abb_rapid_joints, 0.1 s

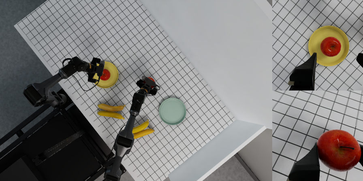R joints 33 141 -121 -13 41 21, 535 14 38, 54 21 -81, 35 -94 0, 80. L joints 3 87 -62 -16 58 61, 321 261 131, 22 -26 -94, -77 -64 0, 99. Camera 403 -13 1368, 2 3 -100, 79 -62 0
T_ROB_R: MoveAbsJ [33.1,141.2,-121.4,-13.2,41.3,20.5], vmax, fine, tool0;
T_ROB_R: g_MoveTo 80.4;
T_ROB_L: MoveAbsJ [2.6,87.2,-61.9,-15.9,57.6,61.0], vmax, fine, tool0;
T_ROB_L: g_MoveTo 98.6;

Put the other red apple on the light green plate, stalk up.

T_ROB_R: MoveAbsJ [31.1,136.6,-118.3,-11.3,42.6,17.4], vmax, fine, tool0;
T_ROB_R: g_MoveTo 62.0;
T_ROB_L: g_MoveTo 99.8;
